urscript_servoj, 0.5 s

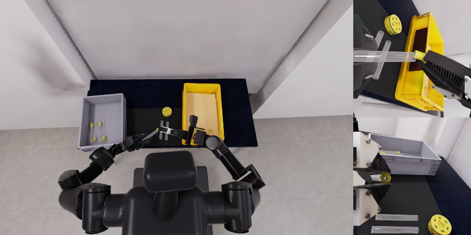R joints -12 -30 34 -96 -97 37 -17, 454 56 184, 39 74 -55, 8 -62 -78, 23. L joints -18 47 -62 -70 28 -28 -19, 424 142 121, 51 -77 -38, -86 -49 -16, 19. Camera 21 -29 1385, 39 -1 -92, -1 -100 1
servoj([-0.2136, -0.5299, 0.5996, -1.6755, -1.6896, 0.6454, -0.2973]) # right
rq_move(184) # right
servoj([-0.3059, 0.8176, -1.0867, -1.2151, 0.4884, -0.4956, -0.3269]) # left
rq_move(198) # left

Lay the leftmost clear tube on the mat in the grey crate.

servoj([-0.1886, -0.5314, 0.6046, -1.6977, -1.6780, 0.6294, -0.3001]) # right
rq_move(228) # right
servoj([-0.3058, 0.8187, -1.0865, -1.2162, 0.4889, -0.4937, -0.3263]) # left
rq_move(237) # left
